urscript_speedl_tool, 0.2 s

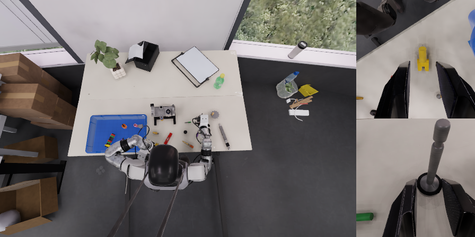R 169 1016 328, -3 54 84, 100 1 3, 25. L -146 1005 121, 17 98 4, -86 13 49, 27. Camera 1053, 1 95 30, 100 -1 0

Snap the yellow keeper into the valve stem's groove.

speedl(in_tool([0.000, 0.000, 0.000, 0.00, 0.00, 0.00]), a=5) # right
rq_move(217) # right
speedl(in_tool([-0.002, 0.001, 0.077, 0.00, 0.04, -0.03]), a=5) # left
rq_move(177) # left
